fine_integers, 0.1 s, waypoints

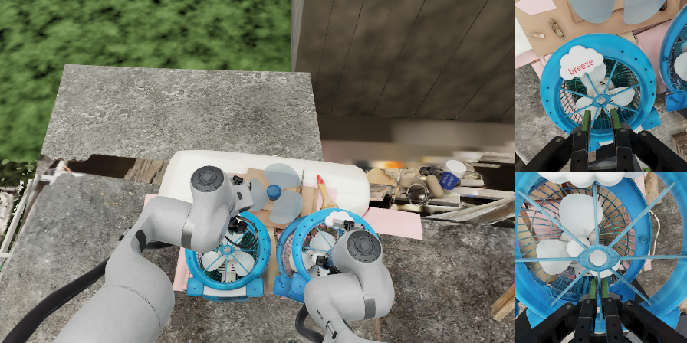R 321 -180 211, 10 -2 -99, -15 -99 1, 5. L 408 145 269, 5 -3 -100, -34 -94 1, 26. Camera 76 32 1209, 49 3 -87, 6 -100 0
32053,-17998,21130,31119,-2405,1638,457,40799,14548,26933,30735,-5443,770,2564

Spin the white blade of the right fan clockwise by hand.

32088,-15352,19470,31253,-2694,1317,0,39804,19990,27335,30840,-5157,1489,2600
